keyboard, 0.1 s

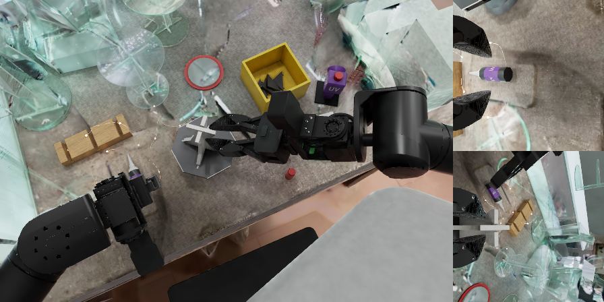R -28 670 248, -84 49 23, 27 0 96, 23. L -200 777 160, -14 94 30, -91 0 -40, 50. Camera 836, 0 95 30, 100 0 0

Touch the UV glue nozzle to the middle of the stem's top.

L> a1 f7 w3
